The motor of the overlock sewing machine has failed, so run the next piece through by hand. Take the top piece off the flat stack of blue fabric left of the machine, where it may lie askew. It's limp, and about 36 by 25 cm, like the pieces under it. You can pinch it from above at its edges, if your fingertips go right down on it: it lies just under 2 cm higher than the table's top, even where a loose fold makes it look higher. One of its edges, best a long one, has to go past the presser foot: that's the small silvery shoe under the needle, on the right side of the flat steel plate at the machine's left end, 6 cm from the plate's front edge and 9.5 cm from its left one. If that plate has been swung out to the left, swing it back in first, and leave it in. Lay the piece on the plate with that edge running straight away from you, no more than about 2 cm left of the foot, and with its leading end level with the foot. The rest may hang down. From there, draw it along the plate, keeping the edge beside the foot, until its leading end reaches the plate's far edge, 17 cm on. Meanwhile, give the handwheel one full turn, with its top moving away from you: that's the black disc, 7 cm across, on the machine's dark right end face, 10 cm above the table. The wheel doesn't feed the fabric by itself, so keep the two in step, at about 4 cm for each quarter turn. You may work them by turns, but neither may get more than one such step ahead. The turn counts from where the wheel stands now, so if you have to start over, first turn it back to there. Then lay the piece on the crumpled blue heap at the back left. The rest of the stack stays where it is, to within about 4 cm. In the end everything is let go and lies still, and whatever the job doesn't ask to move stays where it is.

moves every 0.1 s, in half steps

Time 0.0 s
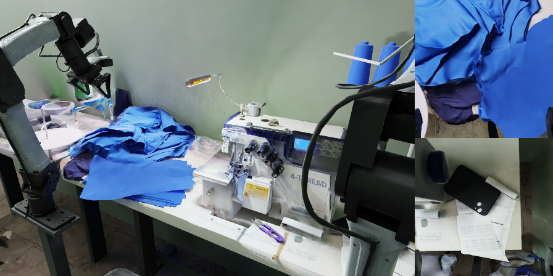C523 R596563376520590539587502450098 L407562488522590538587500450098

R502502504504502500500 L512502492500504500500
R503504510508504503500 L524502484500510500500
R509516527524512508500 L566510453498526501486
R511524541539522517500 L600512427501540502486
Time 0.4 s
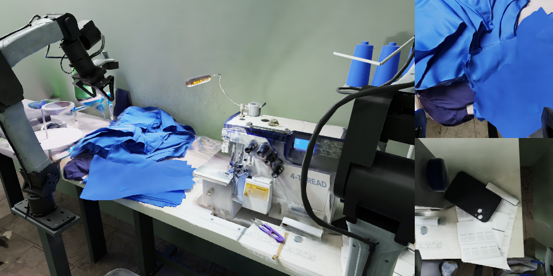C523 R598566379521587544585505448098 L415565484524591533580500440088

R509542551553532532500 L627520408501550502481
R506548559563536543500 L631520404504550498487
R500554560568534554500 L626532411502544499483
R493556559567530561500 L618538417500540500489
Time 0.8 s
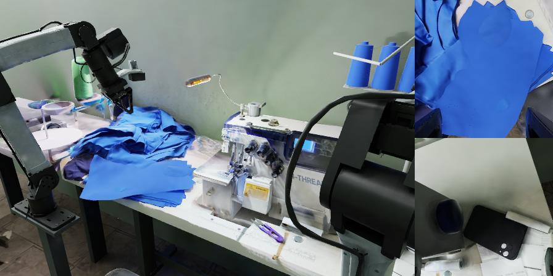C523 R604576390520573566573534440098 L438569466534591523555501417065

R485554552565524566500 L608548428499536503486
R480552547564518569500 L604560435499534503491
R475550541561510571500 L592568442499530503490
R471552536557504573500 L581568448499526503494
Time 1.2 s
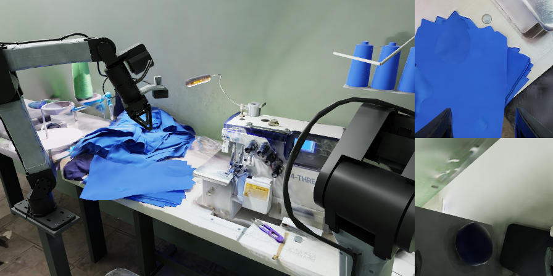C523 R605586397514553584556566450098 L455578456538591516537501407051

R466556530550496576500 L568570456500520504493
R463566524543490579500 L560572463500518504495
R459566517536484580500 L544576472499510503500
R457564512531478578500 L534578479499506503500
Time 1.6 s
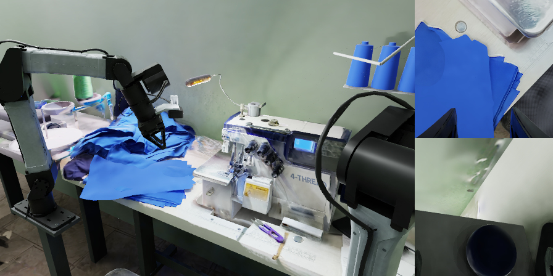C523 R603596404499525597532592476098 L466592449539592511525501403043

R453562505525474575500 L525586488
R452558501519470573500 L522594494
R454548497511472564500 L513594500
R462540494503474556500 L508586503
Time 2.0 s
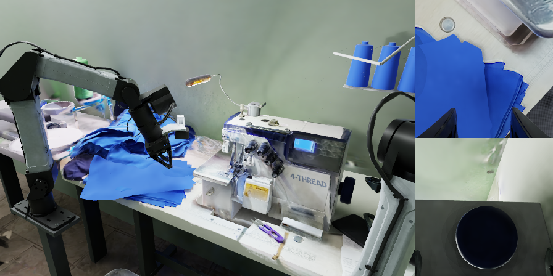C523 R597605405482509598507599492098 L470607448539592510524501403043

R472522493499480540500 L504556503
R481512493498486528500 L501534502
R490502494499492516500 L504512503
R496500495499494507500 L504506503
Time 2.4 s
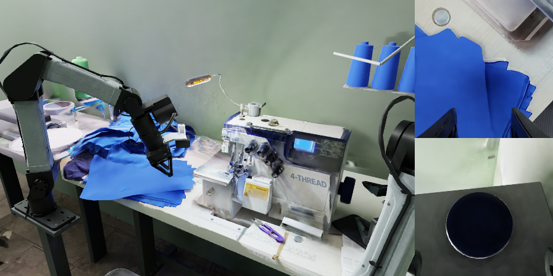C523 R595607405476507597495600491098 L470613448537592510524501403043

R498500496 L504504503
L504504503
R501496497 L504504503
L504504503
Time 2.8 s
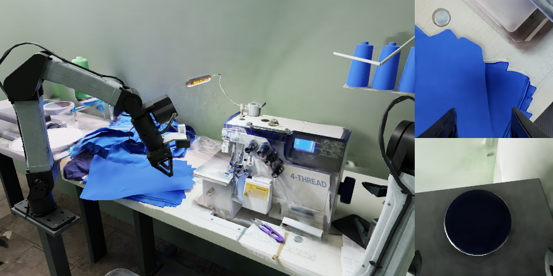C523 R594607404474507596493599491098 L470613448538592510524501403043

L501504502
hold
hold
hold
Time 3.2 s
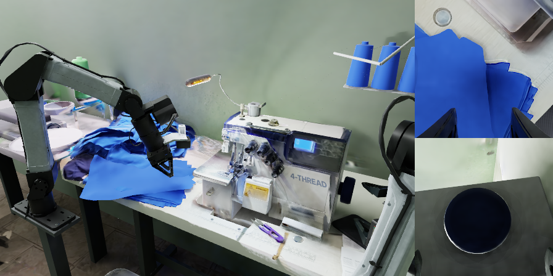C523 R594607404474507596493599491098 L470613448538592510525501403043

R503498501
R503498501
R503498501
R503498501 L503510501
R503498501 L507522501
L511548504
L513568505
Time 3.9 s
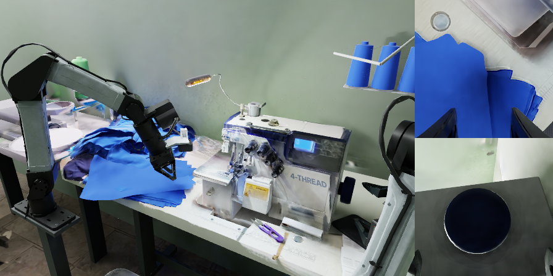C523 R594607404474507596493599491098 L473618449539591511525501403043

L508570503
L503560501
L500542500
L498530501
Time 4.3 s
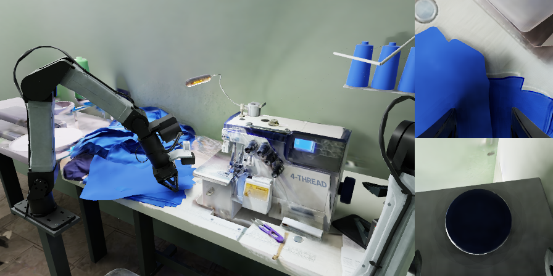C523 R594607404474507596493599491098 L473628449538592510525501403043

L498518501
L497512499
L496510500
L495510498
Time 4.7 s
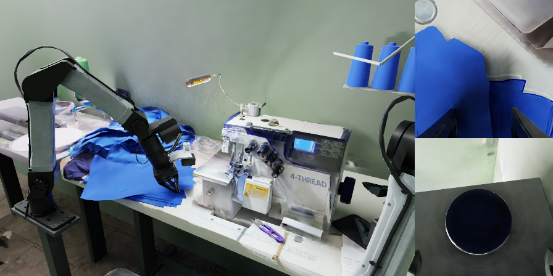C523 R594607404474507596493599491098 L474628449539592511525501403043

L495510498
L495510498
L495510498
L495508498
L495508498499500503460
L495506498501500502460
L493508495497502504480
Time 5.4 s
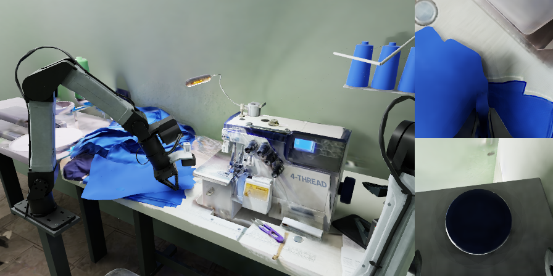C523 R594607404474507596493599491098 L474629449539591512525502403009

L494506496499500503492
L495504498499500503492
L495504498498500501492
L497502499
L496502497
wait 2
R498500505 L496494497
R498500510 L495488498
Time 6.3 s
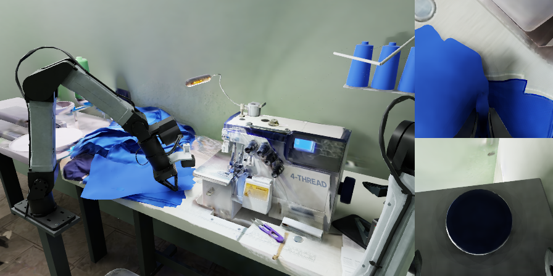C523 R594607404474507596494599491098 L474629449538592512525502403009

R494500529 L492458497
R489500545 L488430497496498497492
R485502556499502503494 L496394502494494492492
R488504554498504505494 L518362509492488484492
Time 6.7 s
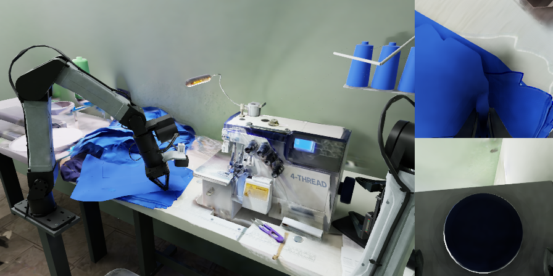C523 R592606410471506596497600493094 L465626446527596506525499403009

R495506549498506505494 L540334519483476470492
R495504545496508506500 L554314525476464458492
R498504537496508506500 L555324504465456455492
R499504529498506505500 L550340480460450453492
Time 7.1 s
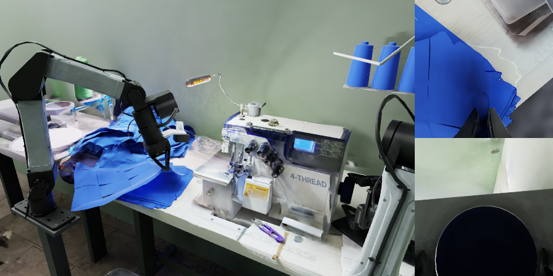C523 R591606416471506596497600493091 L467610447532595499538487408009

R502508519496506506500 L555374462454448451492
R499506512496504506500 L560396458452446450492
R499504507498504505500 L568418456450446446492
R497504508498504505500 L560444449445448451492
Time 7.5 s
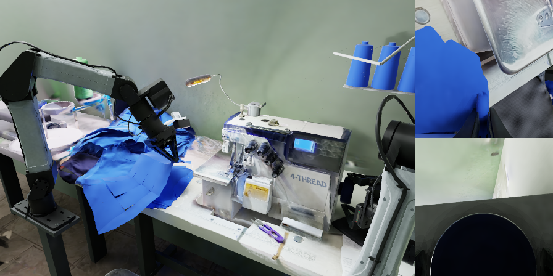C523 R591607418473506596496600493091 L477600441555583491556455430009

R497504508498502505500 L561456446447450454492
R496504506496502506500 L562458448451450457492
R500502504 L565466451457452461492
L567474455463450465492
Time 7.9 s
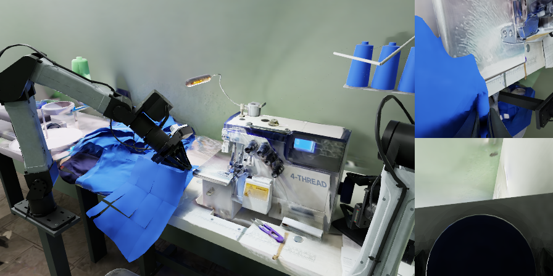C523 R591607418473506596494600492091 L486602433571569487557433453009

R501500502498502501471 L566484466472456474492
R498500501500500500471 L564500476479462484492
R500498500502500499486 L557502490489472490492
R497500499500500500491 L552496493494482492492
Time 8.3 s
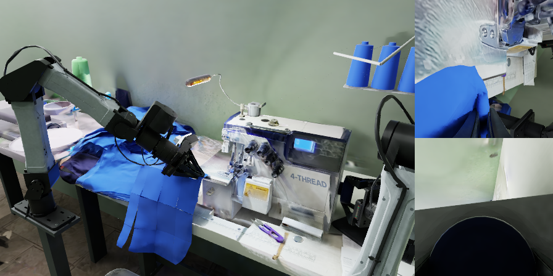C523 R591607418474506596494599492072 L496604426580560493555422470009

R497500499500500500491 L544496499497490495492
R497500499500500500491 L539494497497496495492
L528492498
L520492499499500498492
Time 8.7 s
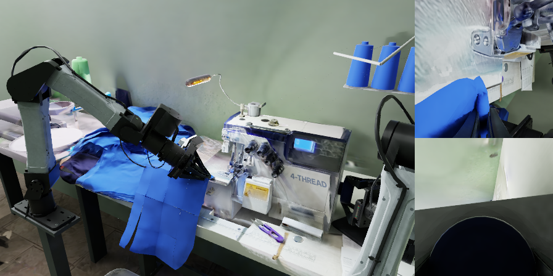C523 R591607418474506596494599492072 L500605425581559494555421471009

L517492498
L517488498
L515488499
L514486498
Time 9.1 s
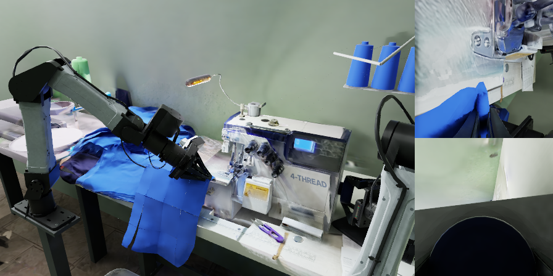C523 R591607418474506596494599492072 L501605425581559494555422471009

L511486499
L508486498
L505488497
L505488497
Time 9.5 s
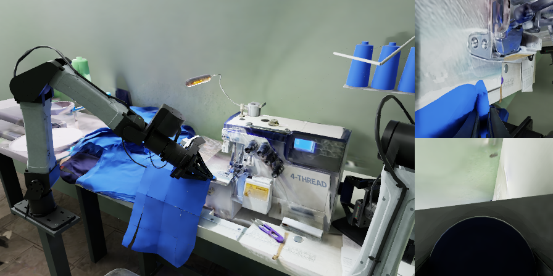C523 R591607418474506596494599492072 L501605425580559494555422472009

L505490497
L504490498
L504492498
L502492499
L502492499
L502492499
L502494499
L502494499
L502494499
L502494499
L501494502
L501494502
L501494502
L501496502
L501496502
L500496500
L500496500
L501496502
L500496500
L500496500
R500502500496500502490 L501496502
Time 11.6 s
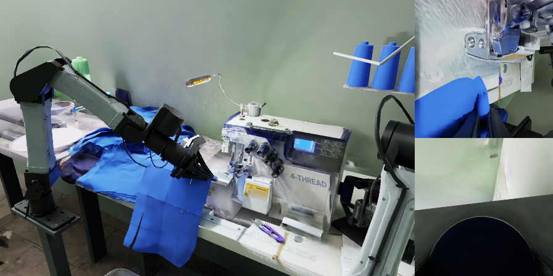C523 R591607418474506596494599492072 L502604425581559494555421472009

R500502500493500503490 L503496501
R502502499474500515490 L505494506
R500502500458500524490 L507494510
R500500500442498532490 L512494516
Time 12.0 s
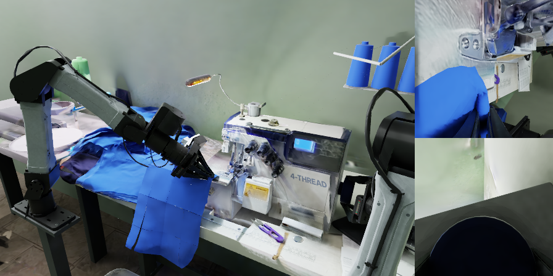C523 R591608419474519595485596477072 L502604425581558493554421472009

R500502500432498539490 L512500521
R502502499429498541490 L513506527
R502502499428498544490 L512514534501498502492
R502502499426498544490 L511514537
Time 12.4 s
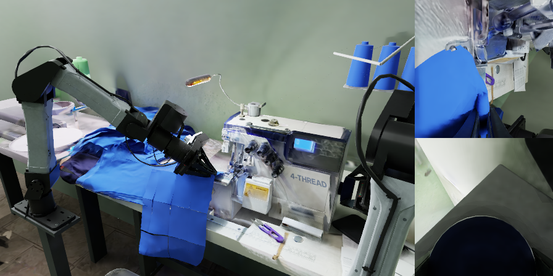C523 R591609418464556575460563433072 L504602426582557492553420472009

R502502499428498548490 L513512540
R502504499428498548490 L515510541
R502504499426500549490 L515510540
R502504499437500544490 L512510534
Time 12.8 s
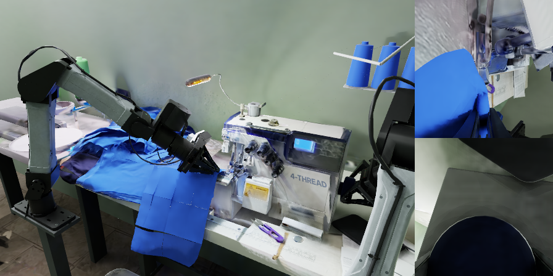C523 R591609418446572544449513415072 L506602430582557493553420473009

R503504501445500538490 L510510531
R503504501464500526490 L506510526
R504504503479502517490 L504510522
R504504503494502510517 L503510521
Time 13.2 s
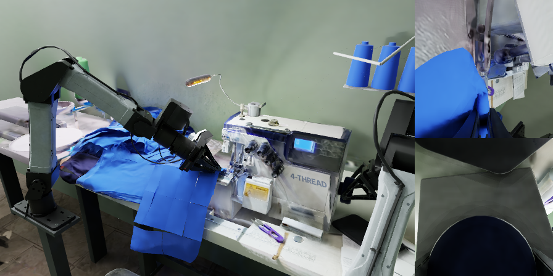C523 R591609417437572529449490415072 L507602432582556492553419473009

R504504503496500506517 L502512519
R504504505498500505512 L502512519
R511506510 L501512520
R514506511 L502510517
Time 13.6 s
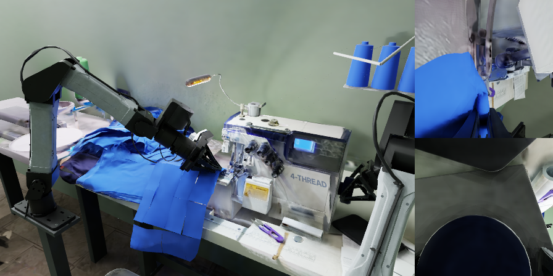C523 R589610417435571526450485415087 L508602433582557492553420472009

R512504507 L500508513
R516500501508502498511 L498508510
R524498495512502497510 L497506508
R534498488531502485505 L497506504
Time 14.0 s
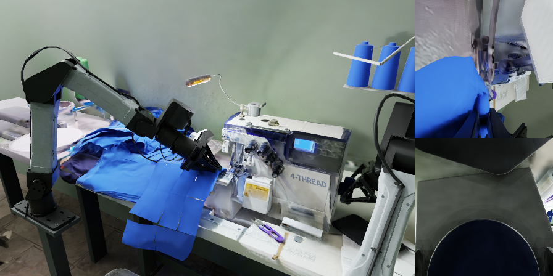C523 R592611418436571529449490414097 L508603434582557492553420472009

R539496479548500475500 L498504501
R525484474570500460500 L498504501
R516464479590498448500 L498504501
R498456481603496442500
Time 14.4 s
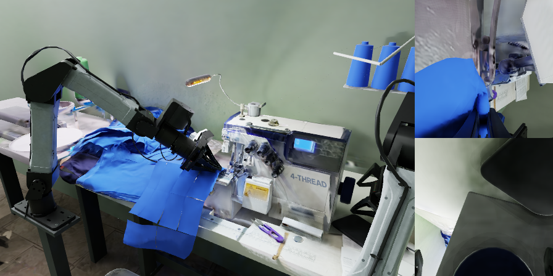C523 R599613418452569555451531419097 L508603434582557492553420472009

R486464480606494443500
R474478475600492450500
R468488471593492458500
R462496472573492472500
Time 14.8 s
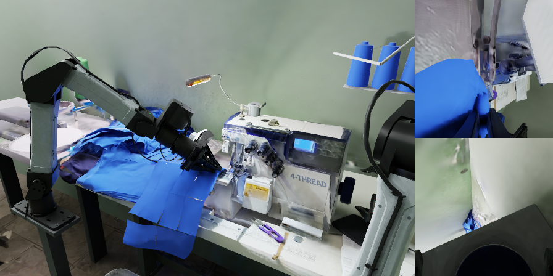C523 R601606419475527593488594469097 L508603434582557492553420472009

R457506476554494487500
R456526486528496502500
R453536494512498512500
R457524503503498512500
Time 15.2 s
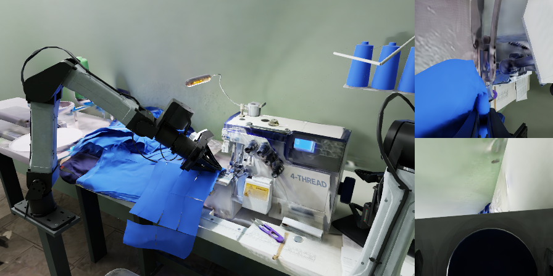C523 R596605418474507596499600493097 L508603434582557492553420472009

R461516507497500512500
R477512502496504511465
R489508496496506506465
R498510492496508506482
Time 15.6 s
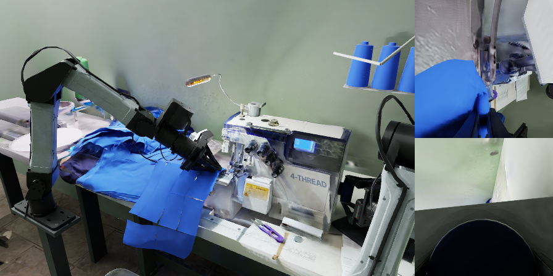C523 R591607419472506596495600492072 L508603434582557492553420472009

R499500494499506503491
R497500493499506503491
R497500493499506503491
R497500493494504505490
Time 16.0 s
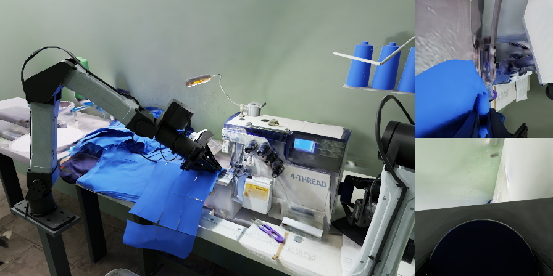C523 R591607419473506596495600492072 L508603434582557492553420472009

R499502494490502507490 L501502502
R497502495473502517490 L503502507
R496502495459500526490 L505502511
R496500495441500535490 L509500518
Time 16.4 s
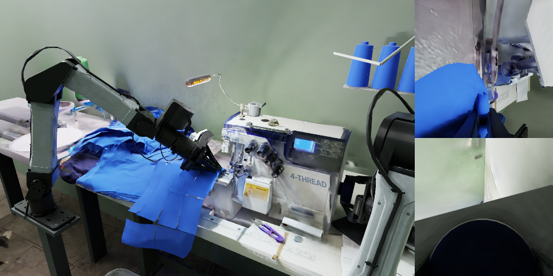C523 R591608419473522594484595473072 L508603435582557493553420472009

R496500495431500542490 L513500523
R496500495426500544490 L513500523500500500492
R497500495426500544490 L513500518
R497500495424498545490 L514500515
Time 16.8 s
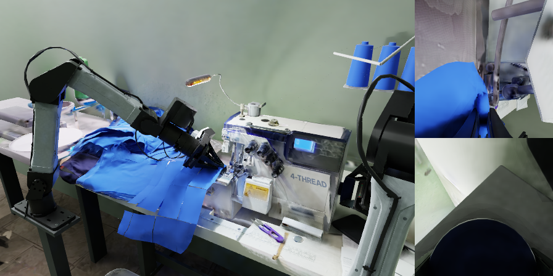C523 R591609419463556575460563433072 L510603439582557496554420473009

R496500495425498547490 L515500517500502500492
R496498497427498546490 L514500515500502500492
R496498497428498548490 L515500513498502501492
R497498499436498542490 L514500511
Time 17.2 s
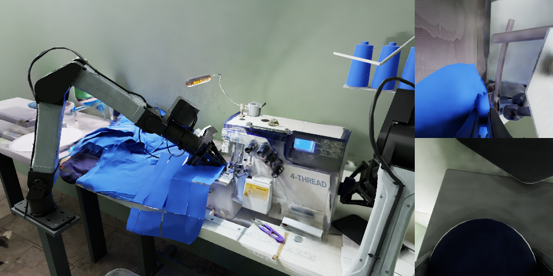C523 R591610418445571543449512415072 L512603443582557497555421474009

R498498501447500537490 L511500510497502499492
R499498503467500523490 L508500503
R499498503482500513490 L506500499
R502498504493500508490 L505500497
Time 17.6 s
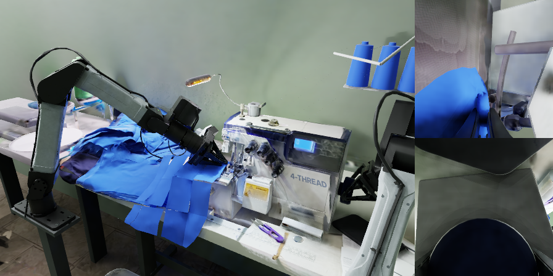C523 R590610417436571528449488415072 L513603445582558498555421474009

R502498504 L505498496
R502498504 L505498496
R502498504 L505498496
R500498504 L504498494
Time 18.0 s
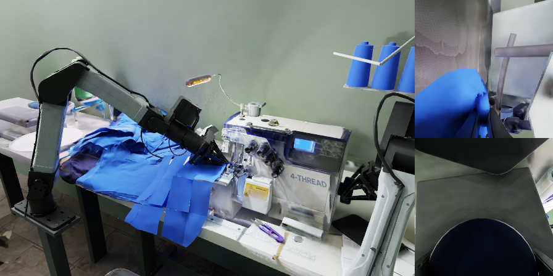C523 R590610417435571527449487415072 L513603445582557498555420475009

R500498504 L503498492
R500498504 L503498492
R500498504 L501498493
R500498504 L501500493
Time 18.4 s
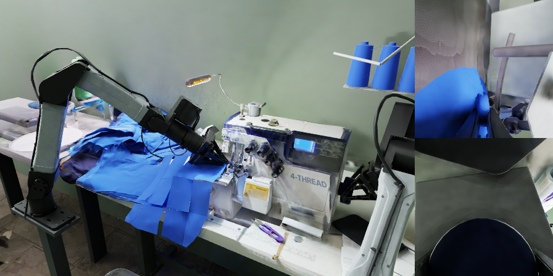C523 R590610417435571527450485415072 L513603445582557497555420475009

R500498504 L500498496
L500500496
hold
hold
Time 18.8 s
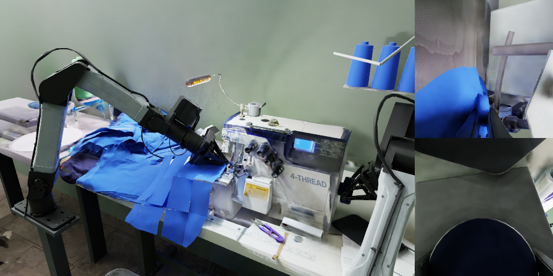C523 R590610417434571527450485415072 L513603444582557496554420474009

hold
R500498504503500501517
R499498503503500501517
R501500502502500499512
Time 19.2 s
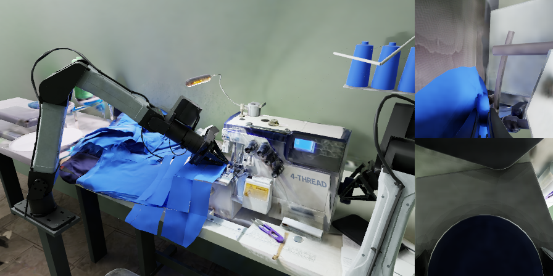C523 R590610418433569528450486415087 L513603444582557496554420474009

R503502496
R504502494
R504502494
R513502489501500493510
R522502485505500491511
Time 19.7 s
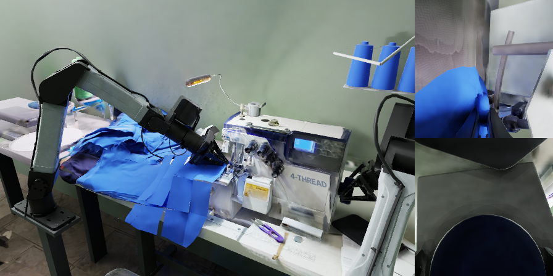C523 R591610419434569529449487415094 L513603444582557496554420474009

R529500477524500482506
R533498471542500471500
R524484471567498459500
R514466478587498450500
